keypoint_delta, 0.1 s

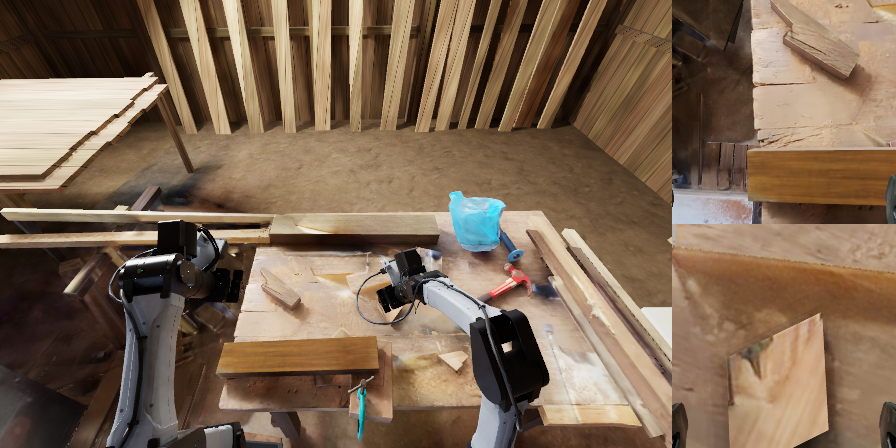R 172 821 497, -18 89 41, 91 -1 42, 89. L -275 577 375, 1 88 48, 100 1 -4, 98. Camera 899, -1 71 71, 100 1 0

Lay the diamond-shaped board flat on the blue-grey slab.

R495504500503499500493500500
